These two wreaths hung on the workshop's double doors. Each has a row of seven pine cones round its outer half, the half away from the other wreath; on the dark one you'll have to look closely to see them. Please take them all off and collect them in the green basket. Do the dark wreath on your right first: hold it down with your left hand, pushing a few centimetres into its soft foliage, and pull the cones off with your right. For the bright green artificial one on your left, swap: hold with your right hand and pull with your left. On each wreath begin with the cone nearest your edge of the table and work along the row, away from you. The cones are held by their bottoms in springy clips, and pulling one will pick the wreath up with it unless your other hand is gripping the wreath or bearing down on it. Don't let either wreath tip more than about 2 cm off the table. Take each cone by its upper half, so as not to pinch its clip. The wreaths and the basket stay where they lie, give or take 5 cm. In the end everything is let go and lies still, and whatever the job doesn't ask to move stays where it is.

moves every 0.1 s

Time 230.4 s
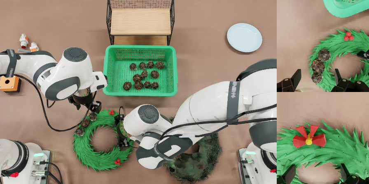C569 R471757290459591492520501402089e577621285 L441734311490597477593501463071e373593272

R503516499 L473507456504498498500
R503516499 L475507457504498498500e456502479
R503516499 L478514462503498498500e467502486
R503516499 L482518468503498498500
R503516499 L484521475503497498500
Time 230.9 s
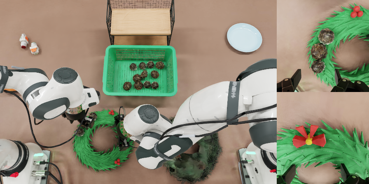C569 R471757290459591492520501402089e577621285 L434739298491597479593501462071e365593268

R503516499 L487519481502497499500
R503516499 L491517487502497499500
R503516499 L495516493502497499500
R503516499 L497515496502497500500
R503516499 L498515498
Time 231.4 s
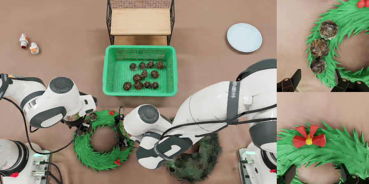C569 R471757290459591492520501402089e577621285 L432745294492598480593500463071e367593269

R503516499 L498515498
R503516499 L498515498
R503516499 L498514498
R503516499 L498513499
R503516499 L498509499
